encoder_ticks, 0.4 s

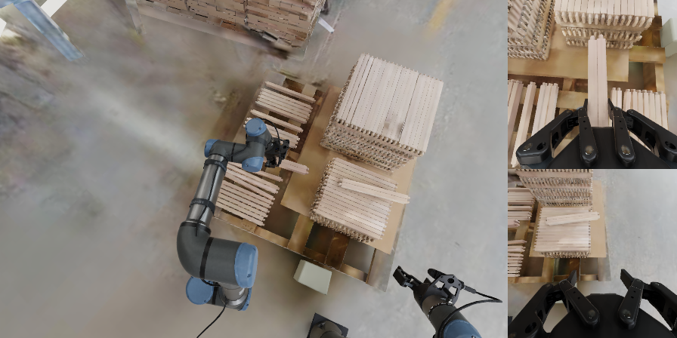R joints -72 -54 -113 -78 81 14, 371 -364 510, 45 -3 -89, 0 -100 3, 88. L joints -76 -110 -88 -75 68 98, 639 218 297, 3 -38 -93, -100 -9 0, 39. Camera 238 162 1439, 27 12 -96, 40 -92 0
1225,1434,761,1166,2972,2212,88,1179,796,1043,1192,2824,3169,39

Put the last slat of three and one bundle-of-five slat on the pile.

1225,1434,761,1166,2972,2212,88,1044,808,1064,1219,2822,3007,0
